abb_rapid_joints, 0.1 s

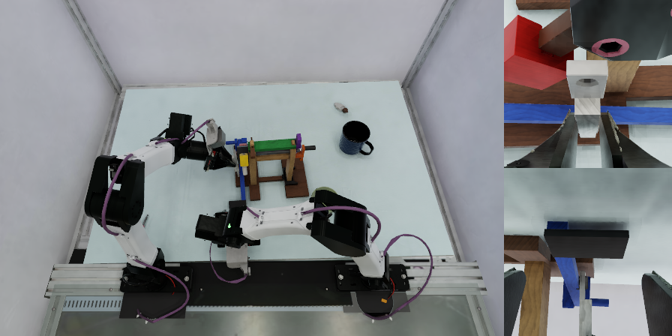R joints 79 117 81 -46 26 -107, 184 74 44, 46 2 -89, -6 100 -1, 71. L joints -11 101 58 -11 67 52, 334 89 107, 4 -95 -32, -100 -4 0, 12. Camera -185 7 961, 50 2 -87, 0 -100 -3
T_ROB_R: MoveAbsJ [78.7,117.5,80.5,-46.1,26.0,-106.7], vmax, fine, tool0;
T_ROB_R: g_MoveTo 70.7;
T_ROB_L: MoveAbsJ [-11.3,101.2,58.1,-11.3,66.6,52.3], vmax, fine, tool0;
T_ROB_L: g_MoveTo 11.6;

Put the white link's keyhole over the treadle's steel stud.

T_ROB_R: g_MoveTo 71.5;
T_ROB_L: g_MoveTo 30.6;
